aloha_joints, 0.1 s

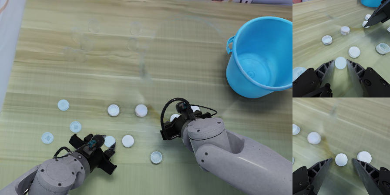R joints -76 -45 31 -118 83 40 -56, 320 -78 21, 41 16 -90, 37 -93 0, 54. L joints 119 -35 -61 -126 -36 32 13, 251 122 18, 50 -36 -79, -58 -81 0, 33. Camera 139 17 862, 28 0 -96, 1 -100 1
[2.075, -0.609, -1.066, -2.200, -0.628, 0.554, 0.235, 0.43, -1.331, -0.777, 0.536, -2.065, 1.442, 0.697, -0.975, 0.69]

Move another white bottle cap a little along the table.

[2.077, -0.606, -1.070, -2.205, -0.630, 0.556, 0.237, 0.70, -1.336, -0.784, 0.527, -2.049, 1.427, 0.683, -0.968, 0.19]
